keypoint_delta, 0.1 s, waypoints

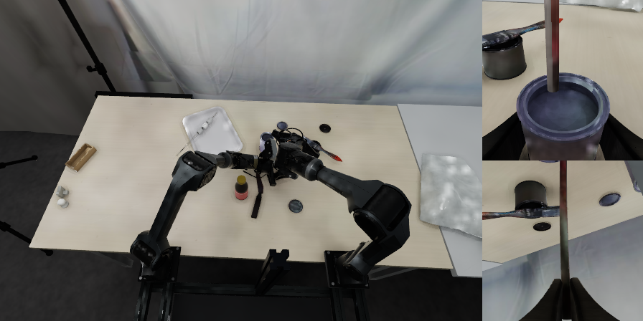R 196 726 517, 36 63 69, -84 -10 53, 6. L 181 901 508, 96 28 7, 8 -1 -100, 57. Camera 931, 0 86 52, 100 0 0

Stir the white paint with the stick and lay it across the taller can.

R498498489501491508510493501 L500500500496502539502502458
